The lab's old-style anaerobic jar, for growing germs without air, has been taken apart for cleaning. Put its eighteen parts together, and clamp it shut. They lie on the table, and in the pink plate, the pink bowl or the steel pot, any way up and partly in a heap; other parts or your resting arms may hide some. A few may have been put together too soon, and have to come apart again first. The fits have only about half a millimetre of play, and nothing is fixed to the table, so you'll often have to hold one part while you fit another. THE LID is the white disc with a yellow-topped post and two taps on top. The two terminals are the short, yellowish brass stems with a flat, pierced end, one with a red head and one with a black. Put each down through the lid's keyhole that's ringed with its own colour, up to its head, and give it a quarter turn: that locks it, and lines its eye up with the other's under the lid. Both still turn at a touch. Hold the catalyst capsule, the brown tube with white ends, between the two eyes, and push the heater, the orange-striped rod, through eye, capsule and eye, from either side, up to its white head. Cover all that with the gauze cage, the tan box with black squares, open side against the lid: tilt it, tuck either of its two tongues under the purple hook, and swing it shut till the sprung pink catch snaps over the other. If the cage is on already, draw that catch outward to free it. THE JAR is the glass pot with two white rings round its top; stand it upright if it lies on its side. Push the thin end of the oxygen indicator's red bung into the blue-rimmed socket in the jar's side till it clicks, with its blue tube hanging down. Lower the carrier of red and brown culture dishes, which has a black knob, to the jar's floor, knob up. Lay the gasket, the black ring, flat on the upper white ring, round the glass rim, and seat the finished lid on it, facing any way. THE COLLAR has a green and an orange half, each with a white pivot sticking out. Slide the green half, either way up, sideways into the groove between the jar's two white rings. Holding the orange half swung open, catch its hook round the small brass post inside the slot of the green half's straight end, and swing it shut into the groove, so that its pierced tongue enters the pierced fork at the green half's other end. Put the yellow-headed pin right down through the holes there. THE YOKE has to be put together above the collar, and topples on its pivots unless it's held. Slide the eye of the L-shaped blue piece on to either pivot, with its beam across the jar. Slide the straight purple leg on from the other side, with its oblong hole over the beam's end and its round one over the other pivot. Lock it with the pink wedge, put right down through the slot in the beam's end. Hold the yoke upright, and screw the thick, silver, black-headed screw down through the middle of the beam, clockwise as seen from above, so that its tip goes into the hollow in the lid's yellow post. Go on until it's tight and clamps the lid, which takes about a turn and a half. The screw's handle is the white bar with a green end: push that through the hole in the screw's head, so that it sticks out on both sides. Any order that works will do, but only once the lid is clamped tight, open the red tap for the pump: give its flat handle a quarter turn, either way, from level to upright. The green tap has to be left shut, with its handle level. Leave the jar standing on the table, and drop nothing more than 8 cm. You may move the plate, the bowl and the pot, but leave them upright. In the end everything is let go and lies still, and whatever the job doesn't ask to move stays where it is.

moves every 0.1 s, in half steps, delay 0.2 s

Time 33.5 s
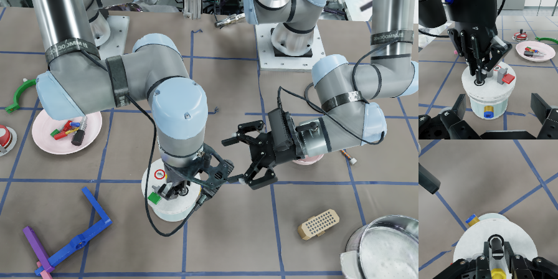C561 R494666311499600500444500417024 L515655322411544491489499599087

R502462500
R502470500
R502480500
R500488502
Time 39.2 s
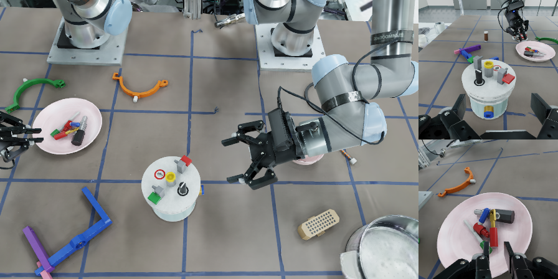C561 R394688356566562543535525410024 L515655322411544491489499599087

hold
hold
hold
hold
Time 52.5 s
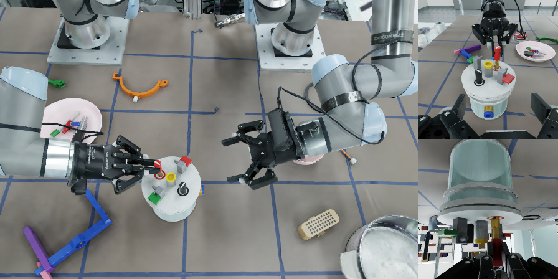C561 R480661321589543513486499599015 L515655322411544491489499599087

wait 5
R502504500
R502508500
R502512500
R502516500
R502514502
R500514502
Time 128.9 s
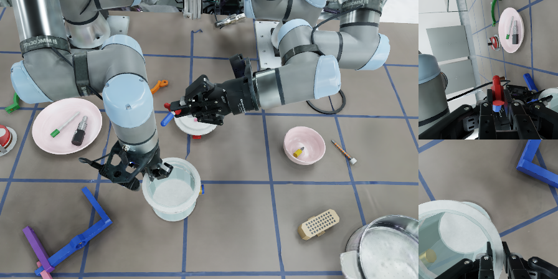C561 R473679323500600500409500542016 L488638345407537497537593491018

L556604603590454487490
L554602605588452489490
L548594601580456489490
L539580589568460491490
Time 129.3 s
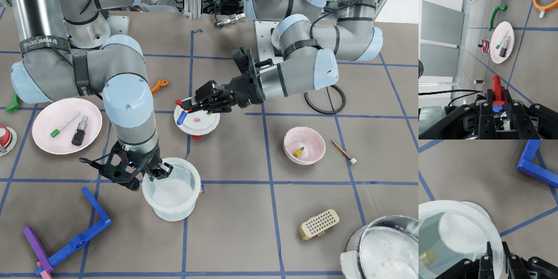C561 R473679323500600500409500542016 L495649355410543495540587528018

L531560568552470493490
L521540546534480495490
L512524526520488498490
L506512514510494498490
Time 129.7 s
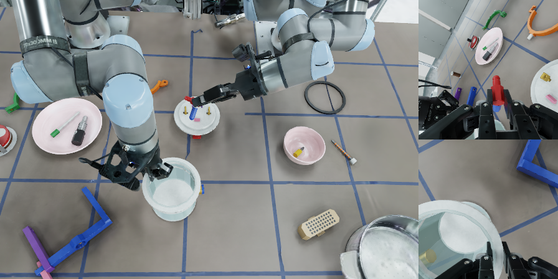C561 R473679323500600500409500542016 L500659366413548493536573558018

L502506506506496500490
hold
hold
hold
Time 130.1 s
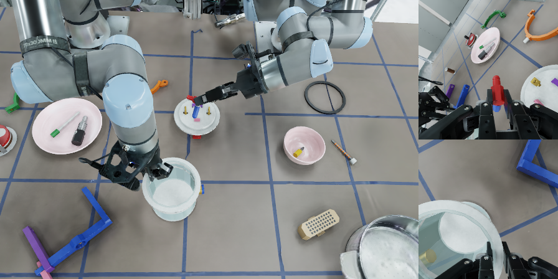C561 R473679323500600500409500542016 L501661368413549493534569564018

L502502492502498500490
L508508472510494498490
L515516442524486498490
L524530406538478495490
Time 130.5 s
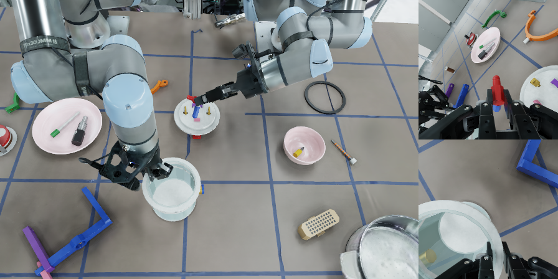C561 R473679323500600500409500542016 L501661368413549493533568565018

L534546373552468493490
L542562347564460491490
L549578329572454491490
L553592321578448491490
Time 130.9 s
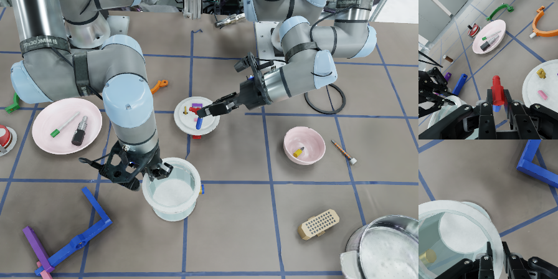C561 R473679323500600500409500542016 L503664359415552493528558577018

L557602321578446491490
L555606331574448491490
L554604349568452491490
L546592373556458493490
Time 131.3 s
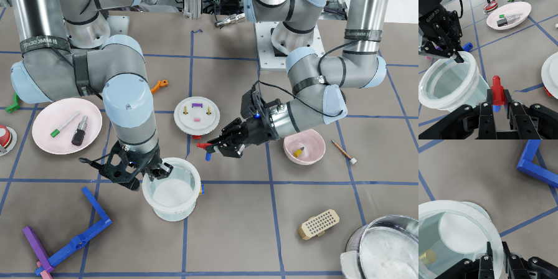C561 R473679323500600500409500542016 L509674338418557493512530595018

L535572407542468495490
L523548440528480496490
L513530466516488498490
L508516482508494498490
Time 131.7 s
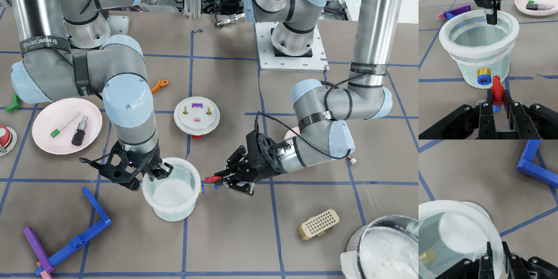C561 R473679323500600500409500542016 L515685322421561493495505600018

L504508490
L502504494
L500502496
hold
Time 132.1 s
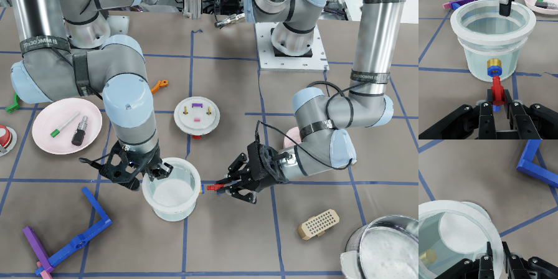C561 R473679323500600500409500542016 L516688319422562493491500600018

hold
hold
hold
hold
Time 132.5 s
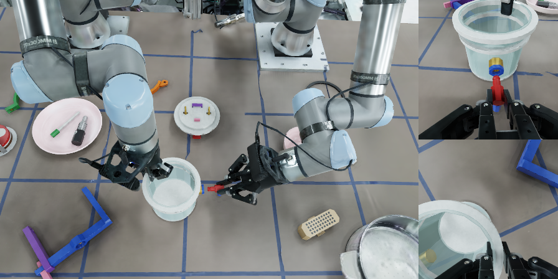C561 R473679323500600500409500542016 L516688319422563493491500600018

L496500502
L494500500
L490500500
L488500500498500502490
L486500498
L486500498
L486502498
L488502500
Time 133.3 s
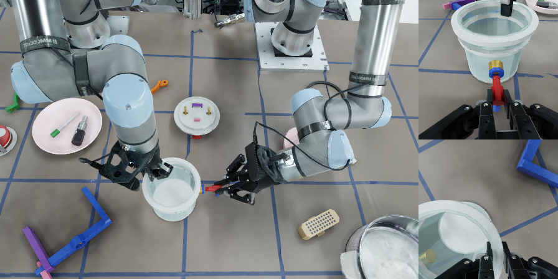C561 R473679323500600500409500542016 L515688319422562492491501600018

L488502500
L488500500
L490500498
L490500498
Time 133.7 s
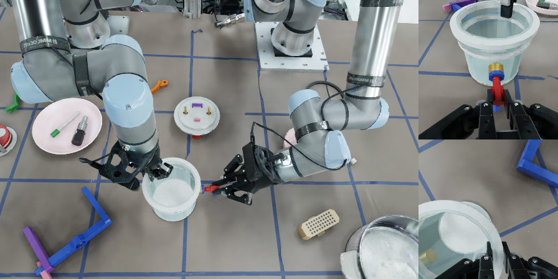C561 R473679323500600500409500542016 L513688319422562492491501600018

L490500498
L490500498
L490500498
L494500498
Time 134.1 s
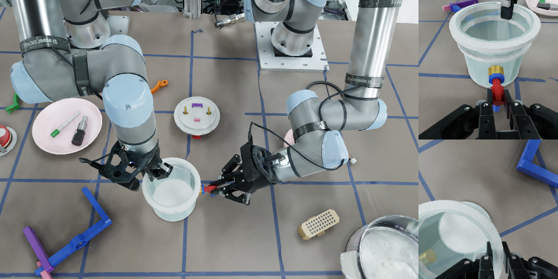C561 R473679323500600500409500542016 L512688319422562492491501600018

L494500498
L494500500
L494500498
L492500498
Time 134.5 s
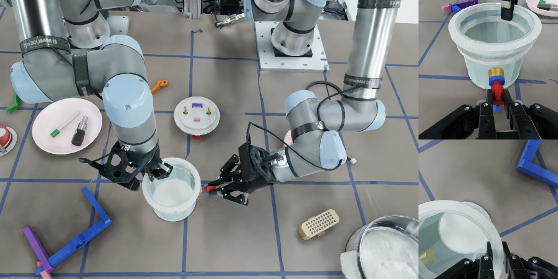C561 R473679323500600500409500542016 L511688318422562492491501600018

L492500498
L494500498
L494500498
L494500498
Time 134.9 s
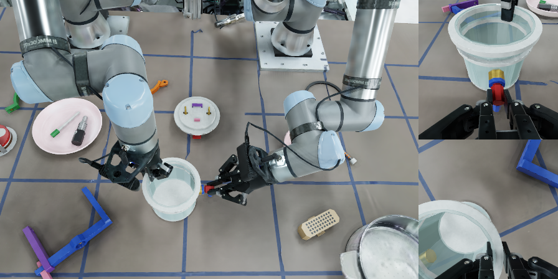C561 R473679323500600500409500542016 L510688318422562492491501600018

L492500498
L494500498
L494500500
L496500500
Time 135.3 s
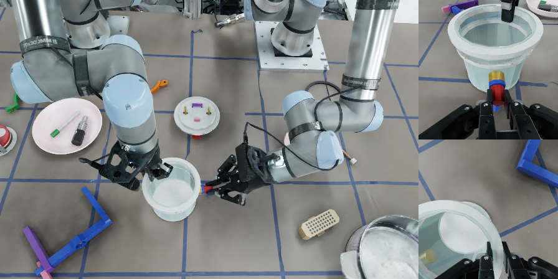C561 R473679323500600500409500542016 L509688318422562492491501600018

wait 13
L496500502
L494500500
L494500500
L494500502
L496500502
L496500502
L496500502
L496500502
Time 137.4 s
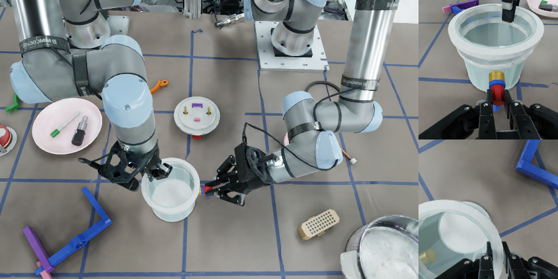C561 R472679323499600500409500542016 L509688318422562492491501600018

L496500502
L496500502
L496500502
L496500502
L496500502
L496500502
L496500502
L496500502
L496500502
R502500502500500500519 L496498502500500500521
R502500502500500500519 L496498502502500500521
R502500502500500500519 L496498502502500500521
R504500502500500500519 L496500502502500500521
R502500502500500500517 L500500500500500500512
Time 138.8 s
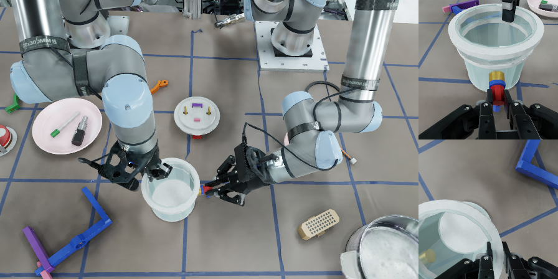C561 R472679323499600500409500542016 L509688318422562492491501600022

hold
hold
hold
R500488500 L510492500
